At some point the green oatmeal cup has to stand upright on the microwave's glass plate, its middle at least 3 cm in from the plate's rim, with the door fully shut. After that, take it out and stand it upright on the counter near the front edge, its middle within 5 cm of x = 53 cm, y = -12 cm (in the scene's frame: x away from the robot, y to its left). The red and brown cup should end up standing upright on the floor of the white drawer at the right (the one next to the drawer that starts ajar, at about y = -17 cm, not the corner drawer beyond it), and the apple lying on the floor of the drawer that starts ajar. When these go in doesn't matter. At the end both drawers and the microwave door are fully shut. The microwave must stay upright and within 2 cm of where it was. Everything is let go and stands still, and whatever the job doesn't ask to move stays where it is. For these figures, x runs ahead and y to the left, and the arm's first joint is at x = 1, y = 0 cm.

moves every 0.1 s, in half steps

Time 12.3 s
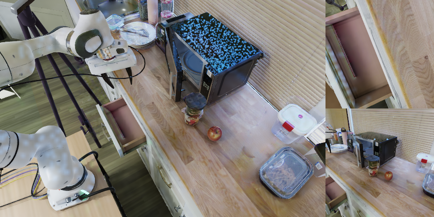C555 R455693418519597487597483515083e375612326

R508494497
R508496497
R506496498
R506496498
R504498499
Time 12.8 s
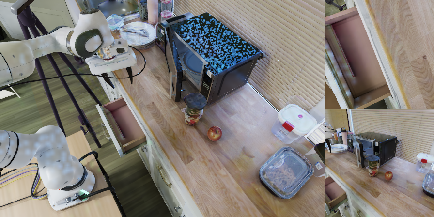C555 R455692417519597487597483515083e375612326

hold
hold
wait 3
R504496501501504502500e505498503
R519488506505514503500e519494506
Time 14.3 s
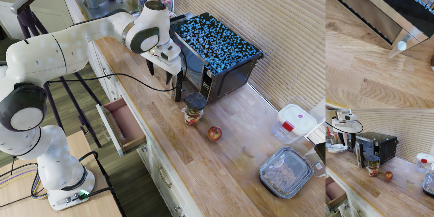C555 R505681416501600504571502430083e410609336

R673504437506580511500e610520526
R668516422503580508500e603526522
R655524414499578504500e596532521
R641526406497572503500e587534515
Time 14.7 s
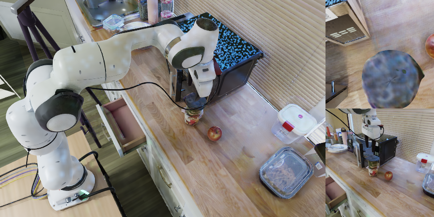C555 R540686398499600505517505402083e431614341

R620528407495564504500e578536512
R599526418494554502500e568536513
R576522430494544500500e549530509
R552514447496532499500e534520506
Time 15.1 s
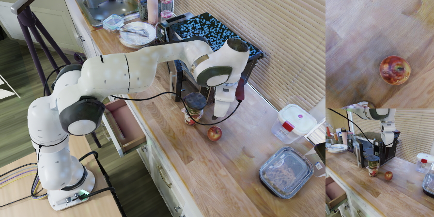C555 R560692380499600501479501402083e444621342

R529504473497516499500e520512504
R511500494e507504502
R499496504
R499496503
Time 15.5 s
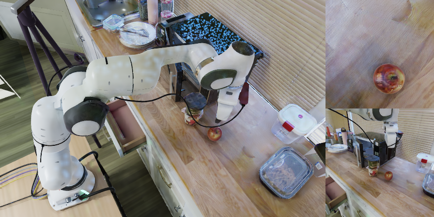C555 R562693377500600500474500403083e446622343

R498496501
hold
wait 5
R505530503
R509560503
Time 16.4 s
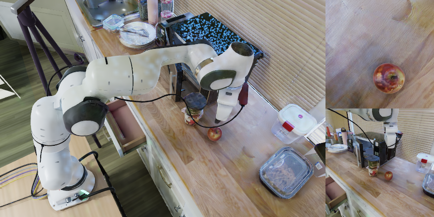C555 R562696377500600500475500403083e446623343

R514580504
R514574504
R511564502
R511566501
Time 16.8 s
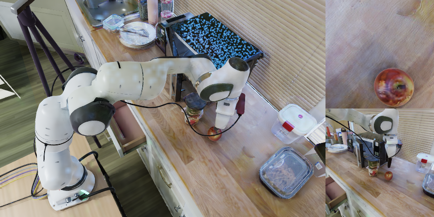C555 R564711378500600500475500403083e450625344

R511572502
R511572502
R511568502
R507538502
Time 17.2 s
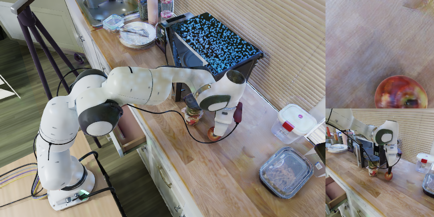C555 R566726378500600500475500403083e453629346

R505532503
R501532502
R503546501
R504532501
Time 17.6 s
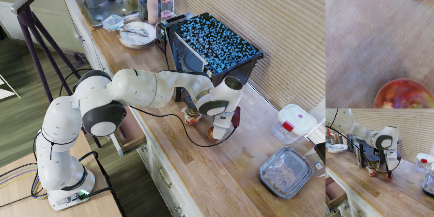C555 R566733378500600500475500403083e455630347

R503518501
R501514502
R501522502
R503520501
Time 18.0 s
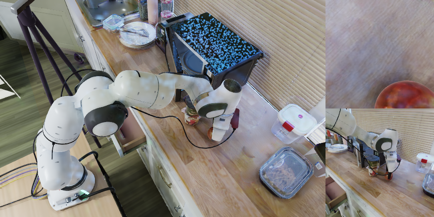C555 R566737378500600500475500403083e456631347

R503514501
R503512501
R503516501
R503516501
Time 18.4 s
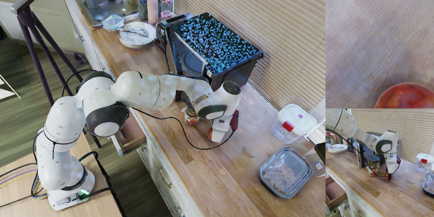C555 R566739378500600500475500403083e457632347

R503510501
hold
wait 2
R503500501500500500495
R503500501500500500495
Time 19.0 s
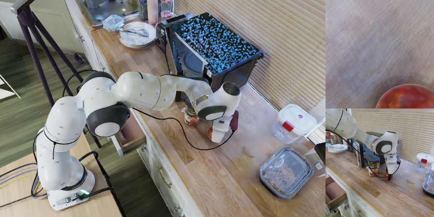C555 R567740378500600500475500403080e457632347

R501500502500500500490
R500500500500500500490
R500500500500500500490
R500500500500500500495
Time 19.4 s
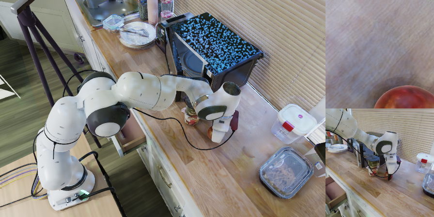C555 R567740378500600500475500403075e457632347

R500500500500500500495
R496452501500500500495
R494404502500500500505
R490368501
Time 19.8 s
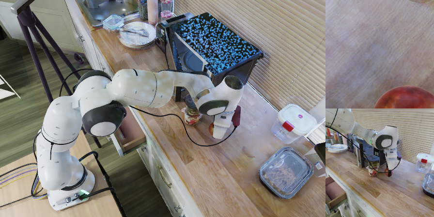C555 R566727379500600501475501403075e454629346

R487376500
R492396501
R494394500
R482388502
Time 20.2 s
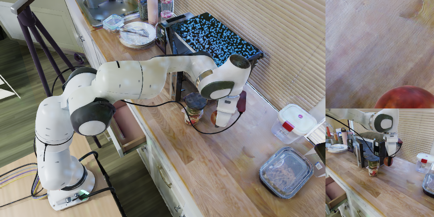C555 R564704379500600501475501403075e448624344

R470392506498498501500
R450440515498494501500
R437480519498494501500
R430504517500492500500
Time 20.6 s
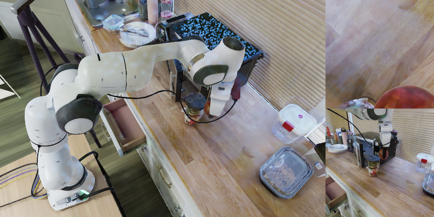C555 R554693383499600500479500402075e440619342

R434498516499492498500
R431494515499492498500
R432500517499492498500
R432502519499492498500
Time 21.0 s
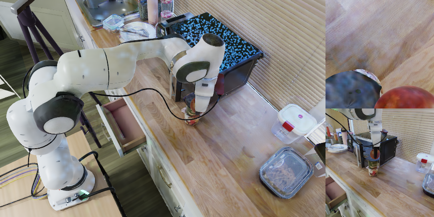C555 R540692387499600500485500401075e429613339

R432500517500494500500
R432498517500494500500
R432500517501492497500
R432500519501492497500
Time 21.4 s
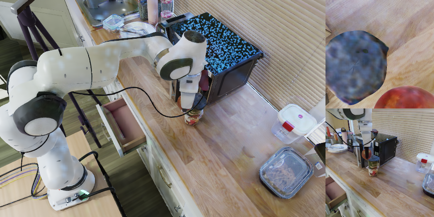C555 R525692391499600500491500400075e419610336

R430500519499492498500
R432504519500492500500
R434510518500490500500
R434512518502490499500
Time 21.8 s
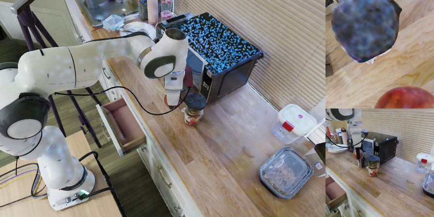C555 R511694395499600500498500400075e410608332

R436514522501490497500
R436516522501490497500
R436520522500490500500
R438524523502490499500
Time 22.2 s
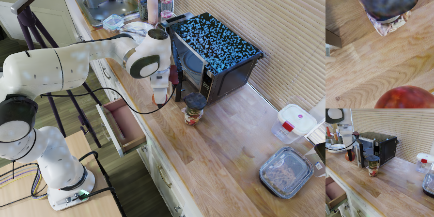C555 R498697400499600500507500400075e403608329

R440528522502488499500
R440530522502488499500
R442532522500488500500
R444532523502488499500
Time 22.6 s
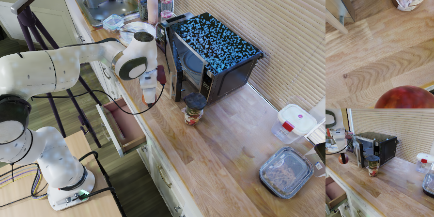C555 R485704405499600499516499401075e398608327

R444534523502488499500
R443532524502488499500
R443532524502486499500
R443532524502486499500
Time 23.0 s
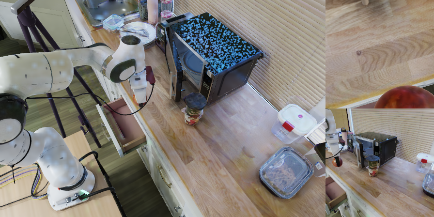C555 R473711410499600500526500403075e395608326

R444534521502488499500
R443532524502488499500
R443532524502488499500
R444532523500488500500
